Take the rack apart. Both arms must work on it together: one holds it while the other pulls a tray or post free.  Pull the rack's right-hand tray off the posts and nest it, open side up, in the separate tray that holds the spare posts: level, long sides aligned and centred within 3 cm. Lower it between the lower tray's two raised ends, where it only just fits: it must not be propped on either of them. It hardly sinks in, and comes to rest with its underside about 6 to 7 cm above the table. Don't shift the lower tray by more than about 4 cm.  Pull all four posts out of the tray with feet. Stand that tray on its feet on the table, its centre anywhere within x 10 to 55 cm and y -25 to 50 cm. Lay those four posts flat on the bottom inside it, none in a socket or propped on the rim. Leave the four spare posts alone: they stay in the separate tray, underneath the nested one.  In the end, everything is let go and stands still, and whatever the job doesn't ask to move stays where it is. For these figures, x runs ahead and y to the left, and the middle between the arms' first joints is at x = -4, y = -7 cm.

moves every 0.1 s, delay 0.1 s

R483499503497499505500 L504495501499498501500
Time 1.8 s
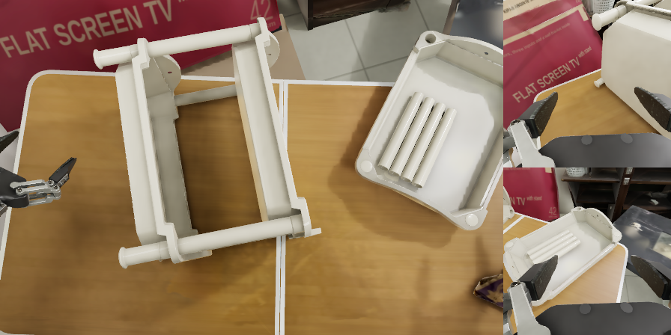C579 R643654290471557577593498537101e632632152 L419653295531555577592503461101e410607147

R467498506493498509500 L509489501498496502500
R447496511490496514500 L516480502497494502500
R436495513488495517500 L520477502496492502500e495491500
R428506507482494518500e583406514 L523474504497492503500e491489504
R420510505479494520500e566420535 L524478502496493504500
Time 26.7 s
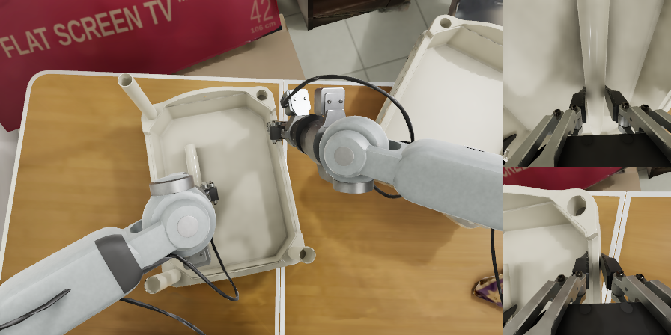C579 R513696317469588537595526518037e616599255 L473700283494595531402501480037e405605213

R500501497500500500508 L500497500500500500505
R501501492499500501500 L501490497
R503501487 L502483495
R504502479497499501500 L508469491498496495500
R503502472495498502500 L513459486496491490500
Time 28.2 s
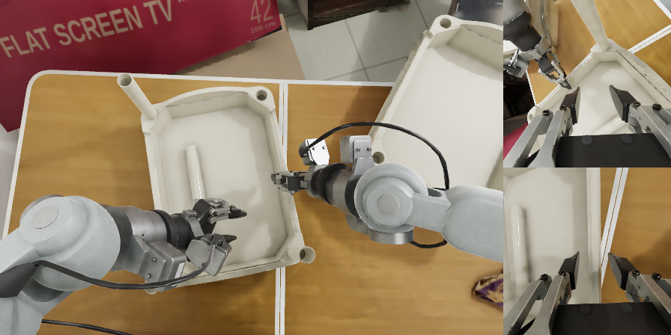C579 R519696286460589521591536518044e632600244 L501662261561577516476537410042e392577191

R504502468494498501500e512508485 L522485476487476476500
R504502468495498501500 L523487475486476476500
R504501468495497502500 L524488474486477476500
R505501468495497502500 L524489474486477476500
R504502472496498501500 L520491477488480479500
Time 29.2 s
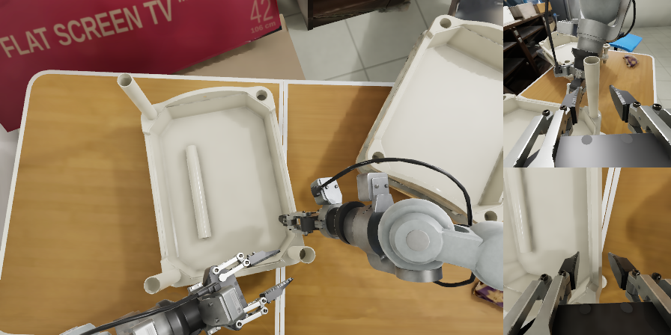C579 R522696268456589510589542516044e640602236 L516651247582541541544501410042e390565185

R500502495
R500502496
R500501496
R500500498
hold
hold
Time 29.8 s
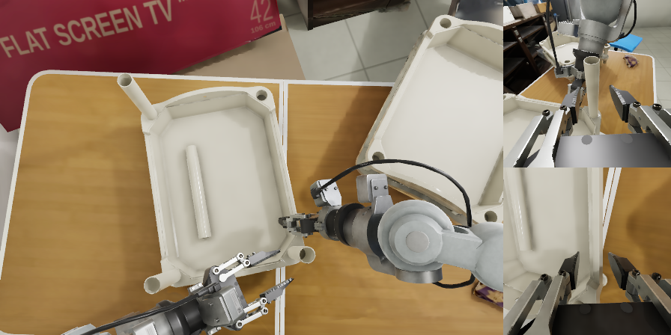C579 R522696267456589509589542517044e640602236 L516651247581541541545500410042e390567185

hold
L509505505500500500505
L518509510500500500505
R500501500 L519509513
L516507512
L511505509
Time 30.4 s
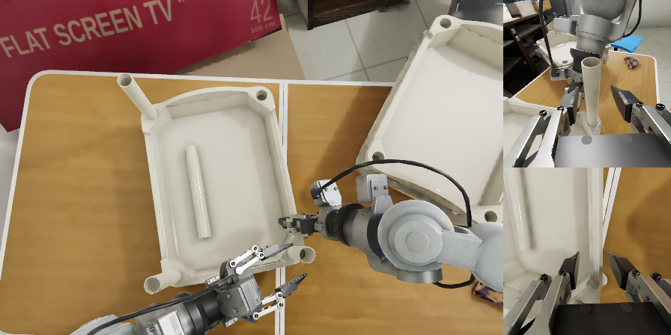C579 R522696266456589509589542517044e640602236 L523655250582542540545499411046e391576186

R499500501 L508503507
L504502505
L501501504
L499500503
L499500502
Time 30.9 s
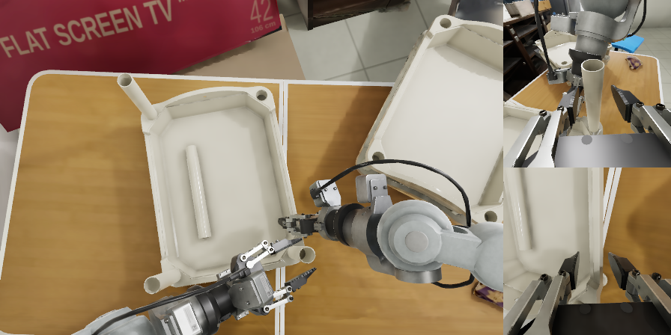C579 R521696267456589509589542517044e640602237 L526656252582541541545500411046e392581187

L499500502
L499500502
hold
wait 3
R500500500500499500460 L500500500500500500460
R500500500500499500460 L500500500500500500460
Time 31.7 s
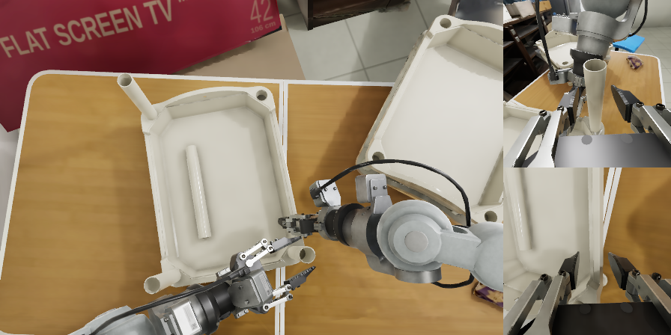C579 R522696267456589509589542517033e640602237 L525656252582541541545500411036e392581187

R500500500500500500467 L500499500500500500465
R500500500500500500483 L500499500500500500477
R503504499500500500483 L501498500500500500477
R506509498500500500483 L501496500500500500477
R508512497 L502492500
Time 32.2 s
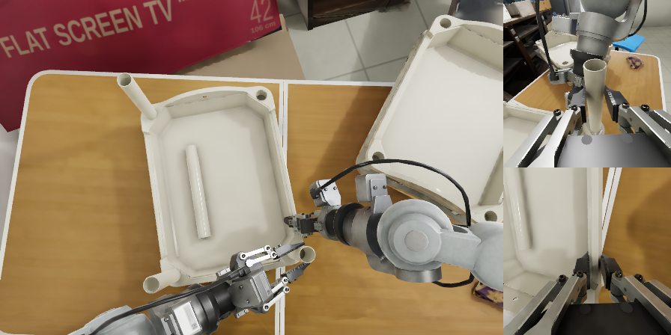C579 R521696267455589509588543518017e640602236 L525656252581542541545500410024e392581187

R511514497 L504489500
R513514497 L505487500
R513514498499501497490 L507484501
R513514498499501497490 L507483501
R512513497499501497490 L504488500
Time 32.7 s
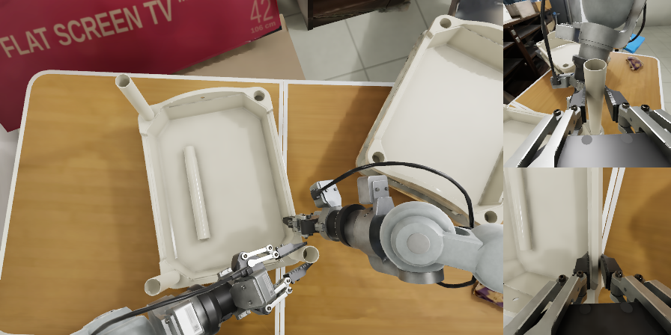C579 R521697267453588510588545519017e641602235 L526652252581542541545501411024e391579187

R512513497499501497490 L502489499
R512513496499501497490 L502488499
R510510497498501497490 L501486499
R507507497498501496490 L501484500
R505503498499501497490 L501483500
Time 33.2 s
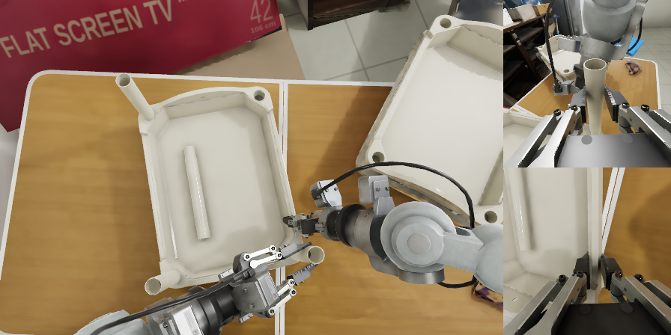C579 R521697267454588509588544518017e641602235 L527646252581542541545500411024e391576187

R502500499 L501483500
R502499499 L501487499
R500499501 L501491499
L500495499
L500498500
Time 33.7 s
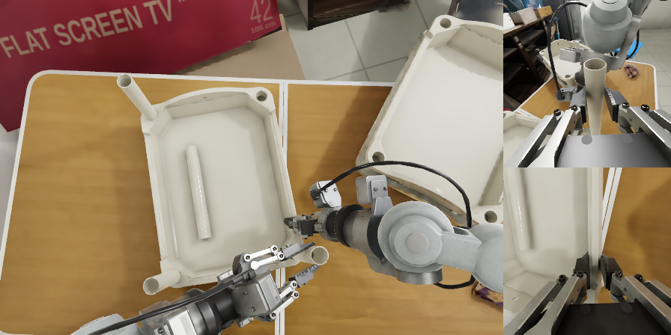C579 R521696266456589509589542518017e640602236 L527641252581541541545500410024e390572186

hold
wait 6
L487510506506510511490
L474521513511520523490
L464525524515522528490
L466523526515523527490
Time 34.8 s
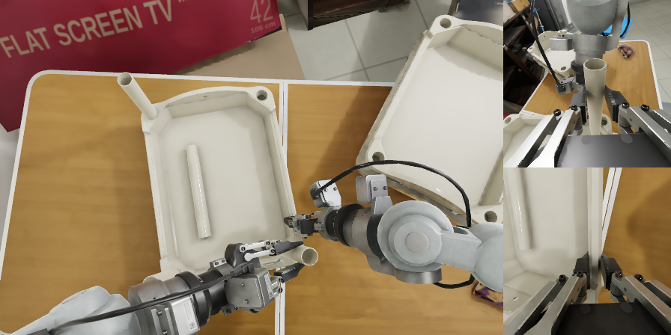C579 R521696267456589509589542517017e640602236 L519649254577558527519520404024e391573188

L469524525514523526490
L470524526514523526490
L473526524514523526490
L475526524514523525490
L477528521513524525490
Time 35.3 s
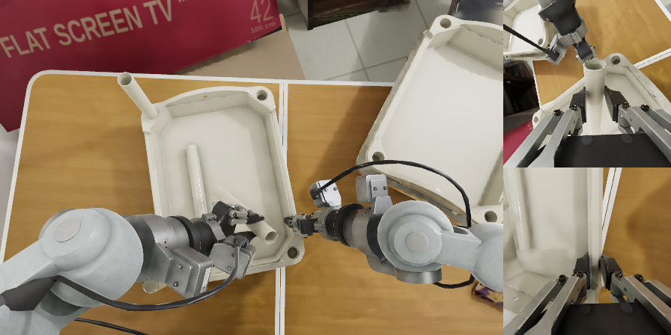C579 R522696267456589509589542517017e640602236 L503664264550585517462539416024e394586198

L478530520512524526490e516532530
L480531519512524526490e518530530
L482532518512524525490
L481534517512524526490
L482535516512524527490
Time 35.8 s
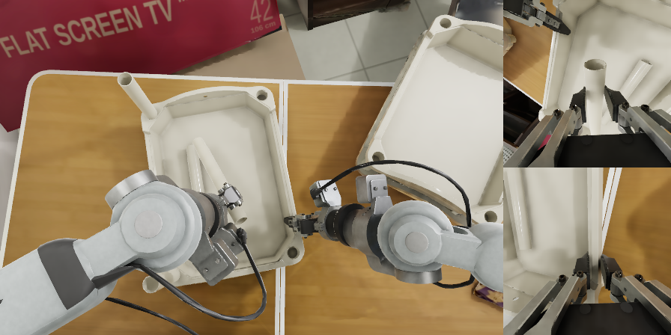C579 R522696267456589509589542517017e640602236 L491680276513596526416525452024e402599212

L484538513510522524490
L486541510508520522490
L490538504504512514490
L497535497501506506490e507507506
L497523497e502501503
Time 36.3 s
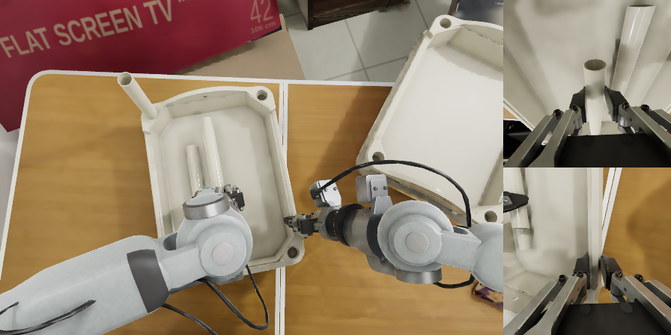C579 R522696267456589509589542517017e640602236 L485697282493592539402501480024e409606220

L498514497
L500504500
L500502500
hold
hold
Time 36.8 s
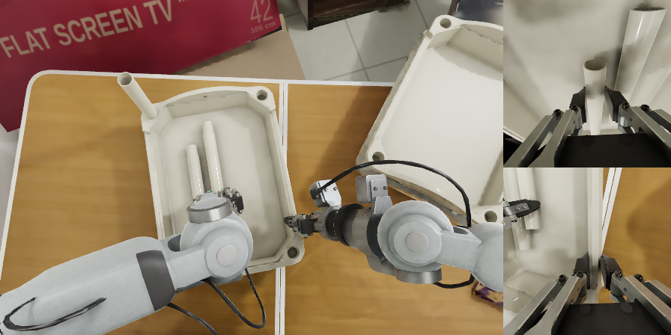C579 R522696267456589509589542517017e640602236 L484700281493592538402500480024e410607221

R500500499500500500531 L500501499500500500519
R500499499500500500531 L500501499500500500519
R501499499500499499527 L500499499500500499516
R502498499499499499509 L500498500499500499505
R505492497 L498489502499500498500
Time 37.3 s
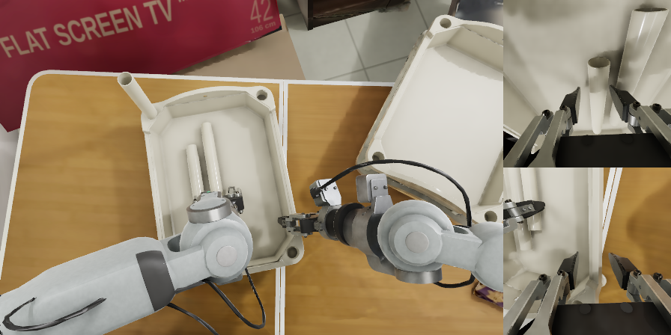C579 R521695267456589509589542517047e641601236 L485700281494593537402501481042e408605220

R509487497 L498481506499500496500
R511475495502498501500 L494468508498501492500e482472492
R511466492503497501500 L490460509497501489500e477465485
R491462484511490505500 L472467506497501488500
R470461478519482510500e509503487 L461480497497501486500
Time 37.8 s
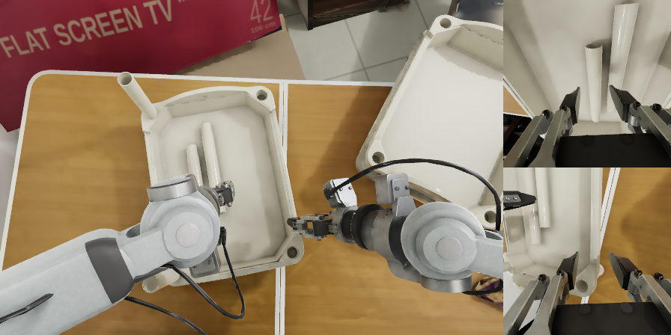C579 R524682266453587515587543526047e646597233 L482687282510594532403516483042e401593212

R458467468521479512500e504511488 L449492490496500487500
R457473467521478512500 L447497487495500488500
R455477466522478512500 L447500484495500488500
R455480467522478512500 L449500482496499488500
R454484466522478512500 L462504472501497491500
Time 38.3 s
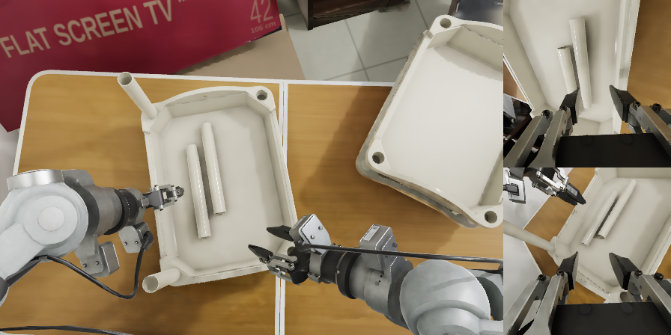C579 R500666254427564524557536574047e645601231 L460683276535590525410540484042e391572191

R456488469523478511500e485521503 L476507462505496493500
R457493470523478511500e482523504 L496509451506496494500
R457494473522479512500 L505509451507495497500
R465499478518483509500 L511508456506497498500
R472502482515486506500 L510506462504498498500
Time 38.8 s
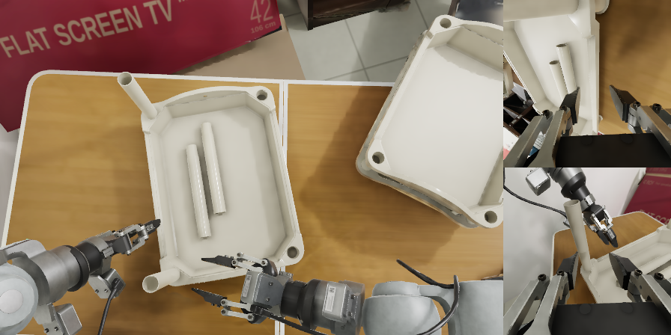C579 R477658240408537515518507598047e637609235 L456686259540582540414549484042e391557179

R486503491508492503500 L504504478
R497504498e498505498 L502503489e501494503
R502504500e502505495 Le500496504
R502504500
R502504499
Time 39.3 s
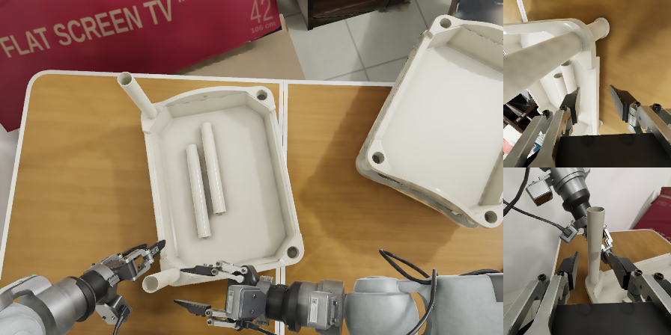C579 R473658238406533511511501599047e633611237 L457687253540582542415550484042e391554179

R502504499
R501504499
R501502499
hold
hold
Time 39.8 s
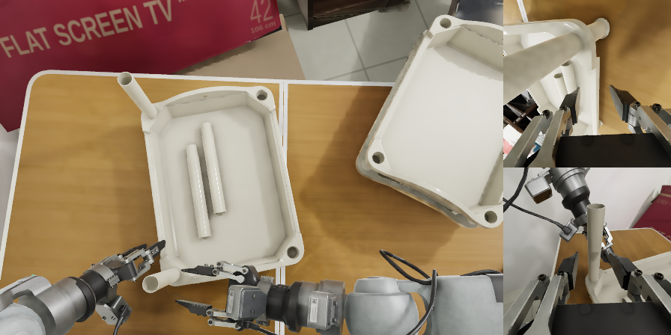C579 R474659238407534511512501599047e632612237 L457687253540582542415550484042e391555179

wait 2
R489504501 L503506504
R478509503500501500500 L506513507
R476509504 L508518509
R480508504 L507519510
R485505505 L505514508
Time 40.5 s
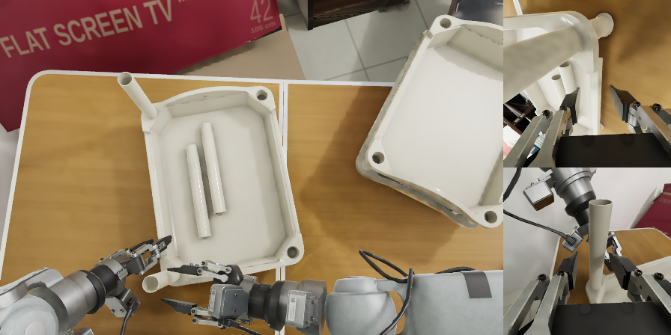C579 R466662239407534511512501599047e626616239 L460693256540581542415550483042e390560182

R489503504e491510498 L503510505
R495502503e496507497 L501505503
R498500501 L500502501
R499499502
R499499501
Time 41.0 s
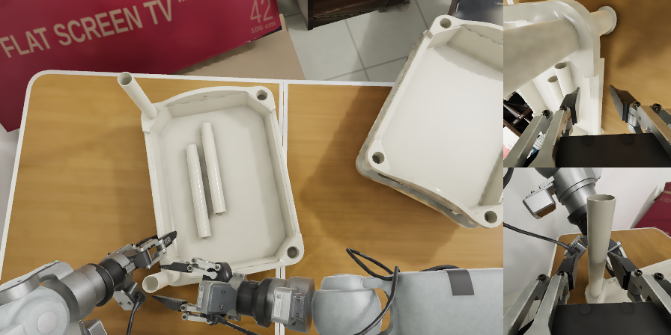C579 R463663239407534511512501599047e623618239 L460695258540581542415550483042e390564184

R499499501
R499498501
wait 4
R500500500500500500460 L501501500500500500460
R500500500500500500460 L500501500500500500460
R500499500500500500463 L500500500500500500470
R500499500500500500476 L499500500500500500483
R499498500500500500476 L497504497500500500483
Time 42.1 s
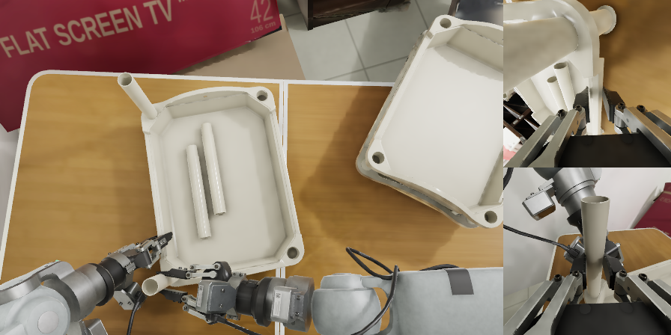C579 R463663240407534511512501599024e623618239 L461695258540582542415550484018e390564184

R499496500500500500476 L494508494500500500483
R499493499 L492510492
R498489499 L490513490
R497486498 L490512490
R496484497 L490512490497499502490
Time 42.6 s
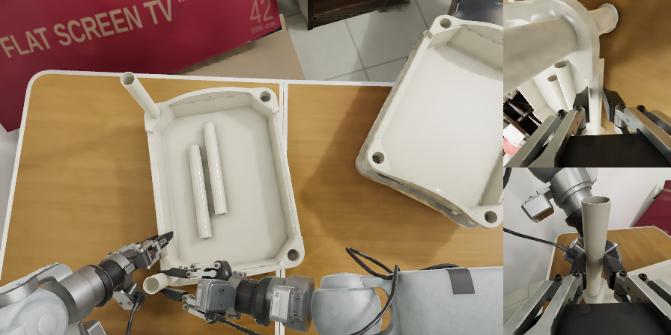C579 R463663240408537512513501599024e623618239 L461696258542579544416553486018e390564184

R495480497 L489511490497499502490
R495478497501499503490 L489511490497499502490
R494475497501499504490 L488512489497499503490
R494472497501499504490 L488512489497499503490
R493466496501499504490 L490510491497499503490
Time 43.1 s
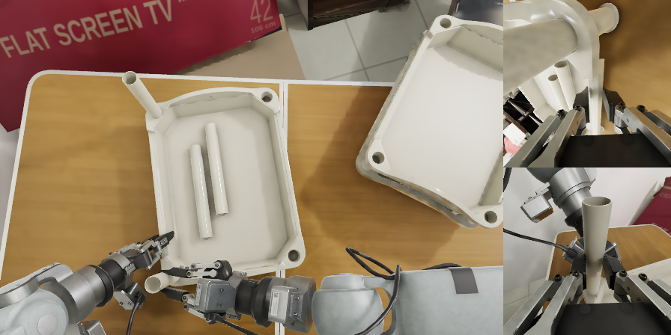C579 R464663240409539512513501599024e623617240 L461695258543579544417554486018e390564184

R493461496501499505490e502500499 L491507493497499503490
R495466497500499504490e502501498 L495503496497499502490
R501486499 L500498498497500501490
R500489499 L501498499
R501492500 L501498500
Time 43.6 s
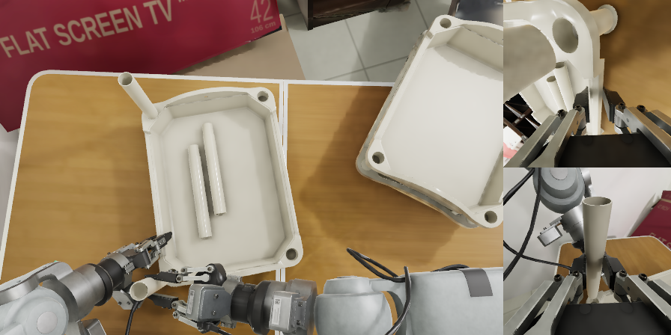C579 R462649239407534511512501599024e624616240 L460696258541581542415551484018e390564184

R501497500
hold
hold
hold
hold
hold
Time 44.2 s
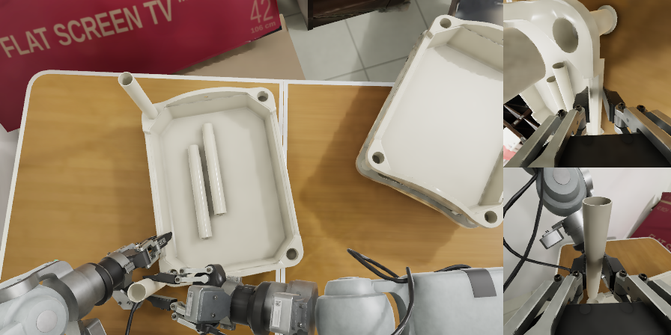C579 R462648239407534511512501599024e624613242 L460695258541581541415551484018e390564184

hold
R511509513511492493490
R521518526522483486490
R525522541527482484490
R524524539527482483490e499456524
R523526536526481483490
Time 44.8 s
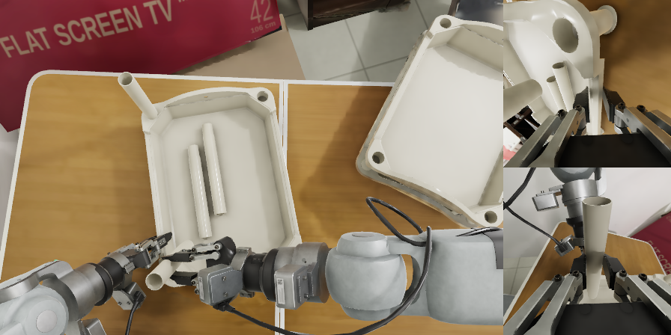C579 R471656249414551502483468593024e624599250 L460695258541581541415551484018e390564184

R521524536526481483490
R519525536526480484490
R518525534526480484490
R518528534526480483490e477472516
R517528532526480483490e474477514
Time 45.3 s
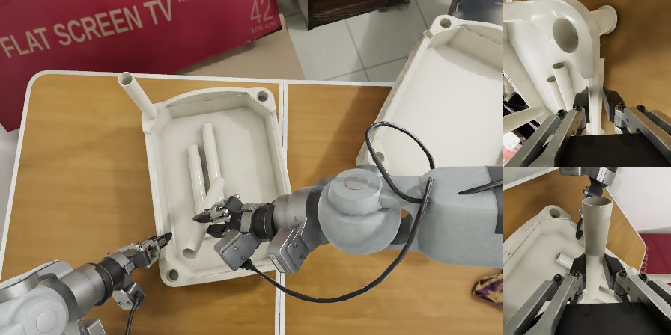C579 R481669266433574504441443557024e615580261 L460695258541581541415551484018e390564184

R515529531525481484490
R515530530525480483490
R515531530525480482490
R514531531525480483490e468493508
R513533527522482485490e475507505
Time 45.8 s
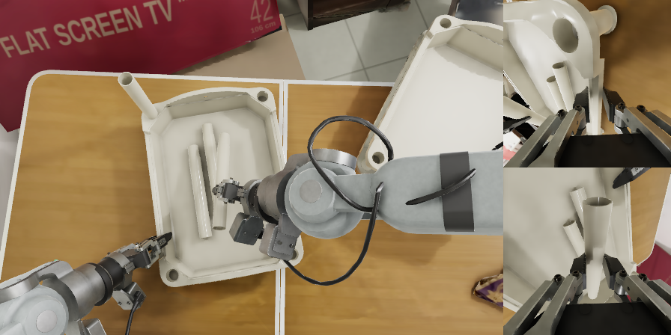C579 R487683283453585522413451503024e601572267 L460695258541581541415551484018e390564184

R512537521518485487490
R508535510510491491490
R505532505504497495490e495528498
R503520503e506530496
R501513498
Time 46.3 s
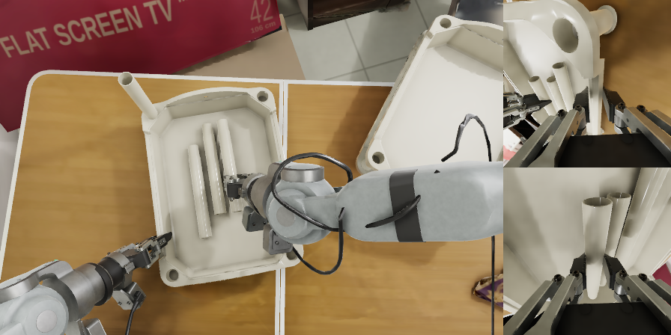C579 R491698288460586531408464484024e593577267 L460695258541581541415551484018e390564184

R499504499
hold
hold
hold
R499500499500499500519 L500500500500500500528
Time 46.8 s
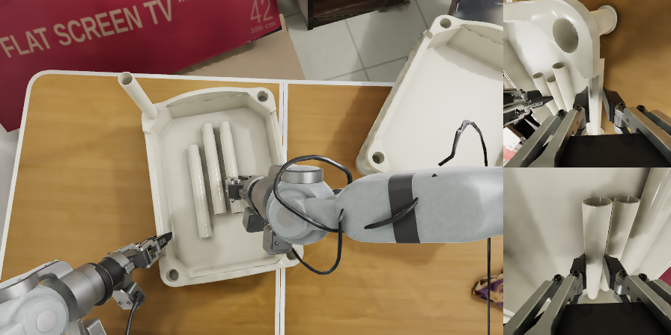C579 R491699289460586531408464484024e595581267 L460695258541581541415551484018e390564184

R500500499500499500519 L500500500500500500528
R500499499500499500516 L500501501500500501524
R501498499500500500505e510512496 L498502502500499501508
R505492497e517511495 L499501506
R507486493 L498501510500500501500
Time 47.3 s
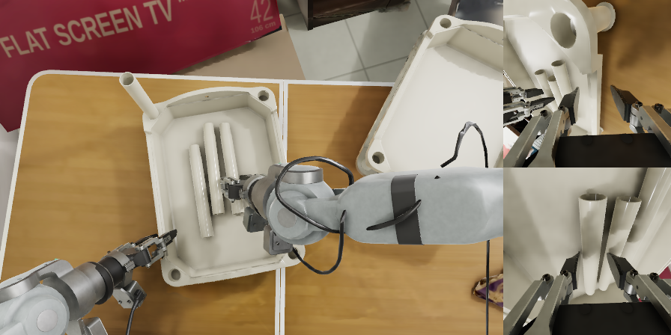C579 R492698288461586531408464484041e598583266 L460695259540581542415551483045e390565184

R503471495494505506500 L496502518500500503500
R500459499489511510500 L495502524501500504500
R489460511484517516500e533513488 L495501527501500503500
R478467515480521520500e526528486 L493501527501499503500
R478475520478524521500 L493501528501499504500
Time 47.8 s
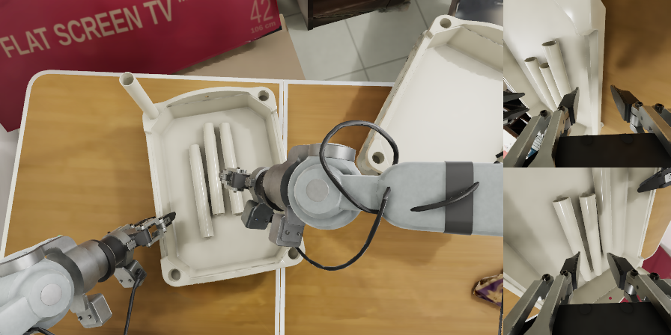C579 R488682289449583521417445514041e609586262 L458695270536583543413546484045e390570187

R477475522478524520500 L494501527500500504500
R478478522478523520500 L495501528500500503500
R479480523479524520500 L493501529501499504500
R481484523478525519500 L493501527501499504500
R480484522478524519500e498540481 L495501527501500503500
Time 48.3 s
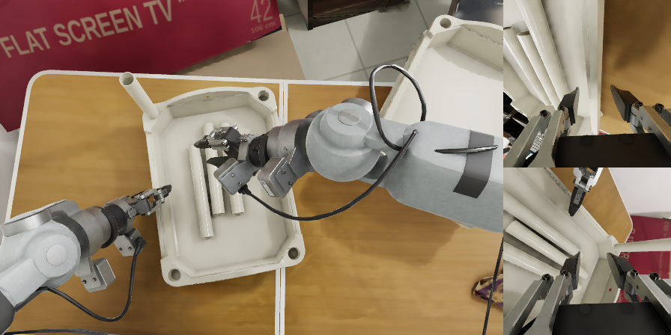C579 R476670298428567516457438566041e613602255 L455696283530585544410541483045e391576192

R480485522478524520500e494542479 L494502527501500503500
R479486520477524520500 L493502527501499504500
R480490520477523519500 L493501527501499504500
R479490521478523520500 L494501527500500504500
R480492520477524520500 L493501528500500504500e506519511
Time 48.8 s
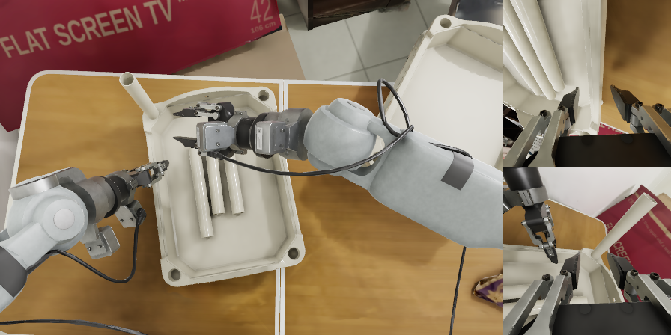C579 R465662308415546526510465593041e608620245 L453696296525586545408535483045e393583198

R480493518477524519500 L493501528501499503500e506520510
R483495515481519516500 L494502522501499503500
R486497512484515513500 L494503516500499503500
R495500508491509506500 L497502509
R499502501497502501500 L498501504
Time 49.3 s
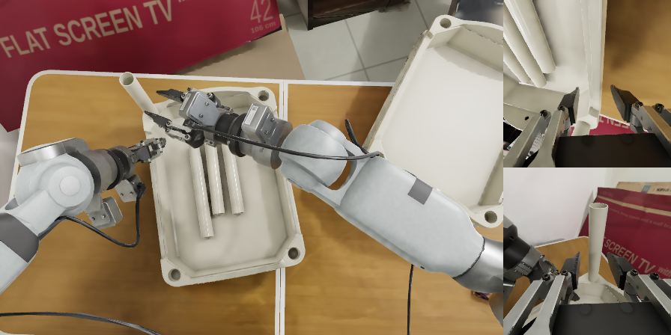C579 R457659315415534540543500590041e599633236 L451696306521586546407532483045e395589202

R502501501 L499502500
R502501501
R502502501
R502502501
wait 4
R491504505 L501500500
R482508510
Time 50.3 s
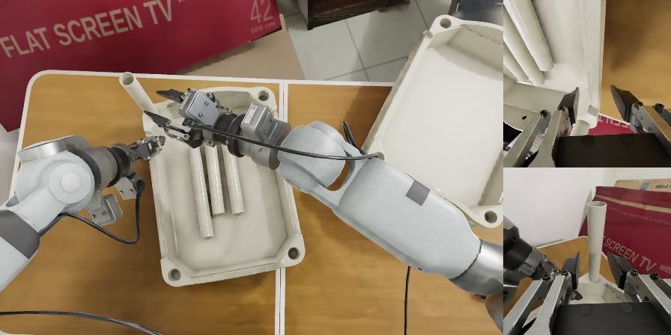C579 R457660316415535540543501590041e596633236 L450697306520586546407531483045e396590202

R479507510 L502500499
R482508508
R488506506
R490503503e494493509
R494501502e499493508
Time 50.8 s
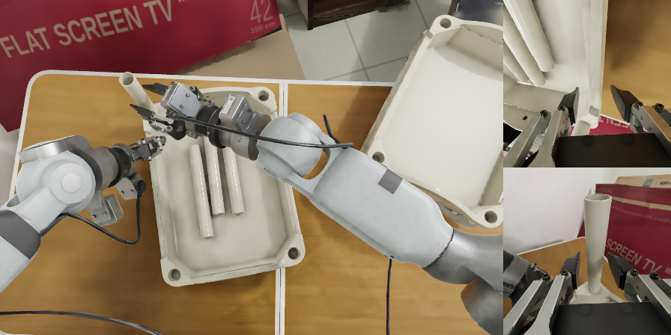C579 R449663320415535540543502590041e589632238 L451697306521586546407531483045e396590202

R497500500
R498499499
R498498499
R498498499
R498498499
R498498499
